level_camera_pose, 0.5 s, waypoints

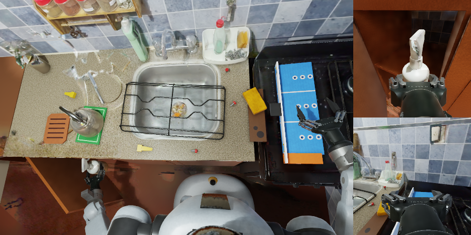R 361 789 261, -20 26 94, 98 -1 21, 102. L -689 1228 64, -37 49 79, 90 -1 43, 78. Camera 1363, -15 95 27, 99 16 0
R590697315480526594598499521102 L328807266463549579590499543078

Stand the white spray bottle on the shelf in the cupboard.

L320809284467551579592498540037
